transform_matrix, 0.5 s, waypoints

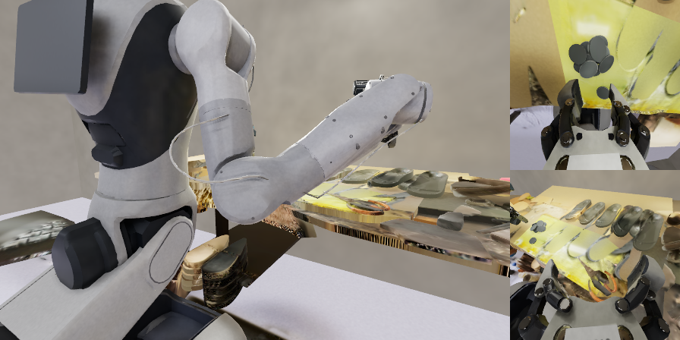R 352 -444 193, 88 37 -30, 37 -93 -5, 126. L 469 22 81, 32 -10 -94, 12 -98 15, 49. Camera -410 -588 235, 83 54 -17, 54 -84 -1
right matrix: 0.296 0.372 0.880 0.352 0.070 -0.927 0.368 -0.444 0.953 -0.047 -0.301 0.193; gripper: 0.126
left matrix: 0.940 0.120 0.320 0.469 0.161 -0.981 -0.105 0.022 0.302 0.150 -0.942 0.081; gripper: 0.049

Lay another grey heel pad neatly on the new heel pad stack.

left matrix: 0.912 0.199 0.360 0.481 0.248 -0.964 -0.095 0.033 0.328 0.176 -0.928 0.083; gripper: 0.048
